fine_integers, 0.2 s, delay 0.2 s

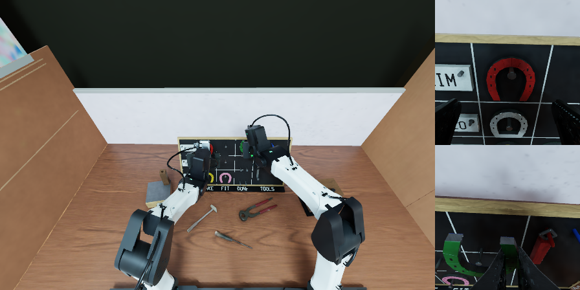R 509 -70 271, 81 -1 -58, 3 -100 6, 12. L 492 144 236, 94 1 -34, 1 -100 0, 83. Camera -44 65 849, 69 3 -72, 2 -100 -2
50941,-6977,27121,27558,880,14118,1165,49213,14438,23630,-25726,-96,-17992,8288

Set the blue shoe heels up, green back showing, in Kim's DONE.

51196,-7116,27117,27368,951,14117,0,49173,14229,23542,-25785,-61,-17943,8422
